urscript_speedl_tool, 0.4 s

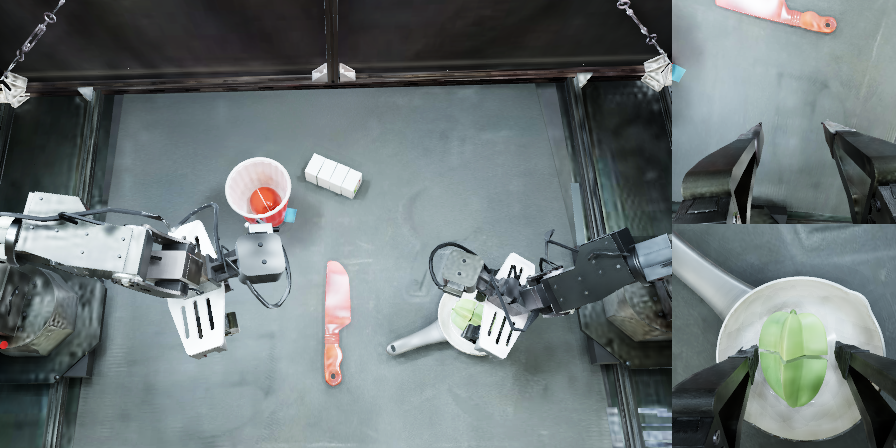R 203 926 185, -32 95 5, 42 9 90, 57. L -145 746 161, 26 97 -2, 25 -9 -96, 47. Camera 948, -1 94 34, 100 1 0

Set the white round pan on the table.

speedl(in_tool([0.025, -0.003, -0.133, -0.01, -0.01, 0.01]), a=5) # right
rq_move(1) # right
speedl(in_tool([0.000, 0.000, 0.000, 0.00, 0.00, 0.01]), a=5) # left
rq_move(71) # left
